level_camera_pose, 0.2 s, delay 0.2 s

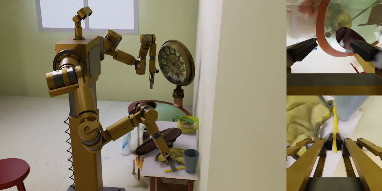R 150 880 1353, 41 90 14, 30 1 -95, 9. L 65 757 2263, -2 100 1, -11 0 -99, 91. Camera 899, 0 34 94, 100 0 0
R538720588541590514530501405009 L516689816498600501489500401091

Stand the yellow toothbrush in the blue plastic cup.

R536718589540591514529502404000 L516690816498600501489500401091
